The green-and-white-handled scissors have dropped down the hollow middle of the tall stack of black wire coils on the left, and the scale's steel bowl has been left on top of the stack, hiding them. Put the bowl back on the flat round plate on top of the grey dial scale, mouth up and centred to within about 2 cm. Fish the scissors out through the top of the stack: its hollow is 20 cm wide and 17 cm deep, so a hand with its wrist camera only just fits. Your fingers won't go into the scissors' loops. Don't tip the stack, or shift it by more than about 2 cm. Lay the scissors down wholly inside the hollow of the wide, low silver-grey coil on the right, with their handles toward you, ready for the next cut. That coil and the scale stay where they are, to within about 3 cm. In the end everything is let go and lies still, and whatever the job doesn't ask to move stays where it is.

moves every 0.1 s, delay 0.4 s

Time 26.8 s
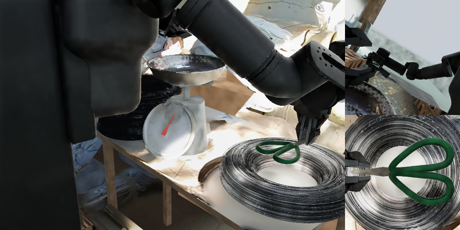C522 R592606470498600502441497581016e557542414 L514530526561500421461587469041e405542561

R499507503
R500501502e503496499
Re503496498
hold
hold
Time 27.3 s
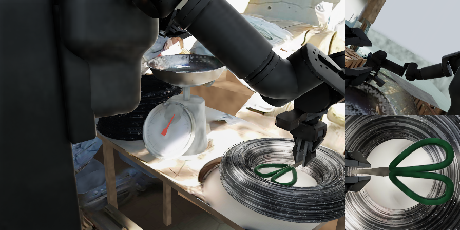C522 R592621470499600500441500581016e556543416 L514531526561500420460587470041e405541561

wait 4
R500505502
R501511503
R501516504
R502519506
R501517505500499499490e503495507
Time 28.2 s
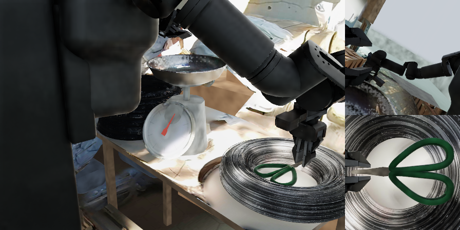C522 R592621470500600500441500581016e557542416 L514531526561500420460587470041e405541561

R500513502e503495503
R501509497
R501507498
R500504500
R499502500
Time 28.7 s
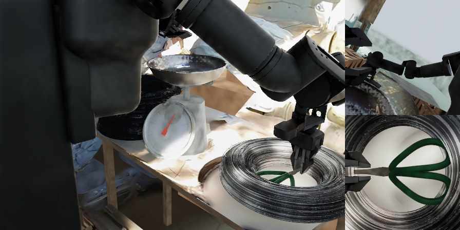C522 R593629473500600501441499581016e557541420 L514531526561500420460587470041e405541561

hold
hold
R499500500500500500517
R499500500500500500517
R500500500500501501514
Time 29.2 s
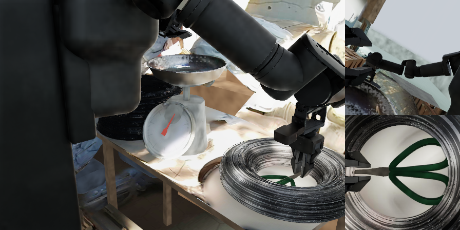C522 R593631472501600501440500580016e557540420 L514531526561500420460587470041e405541561

hold
R499495500
R498490500
R497476497
R496465495
R495455495e505494473
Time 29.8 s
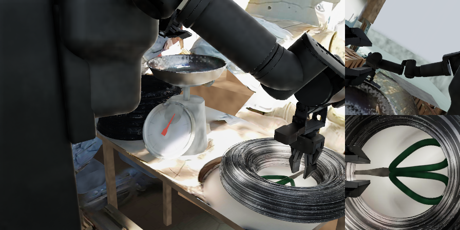C522 R593631472500600500441500581032e558540420 L514531526561500420460587470041e405541561

R492450493e506490470
R493449490
R491450492
R493464493
R496476495
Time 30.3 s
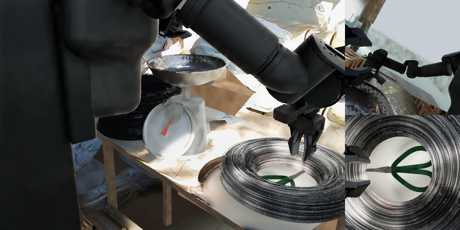C522 R590614471499600501442498581032e559539412 L514531526561500420460587470041e405541561

R498489497e505488492
R500497499e504491496
R502500498
hold
hold
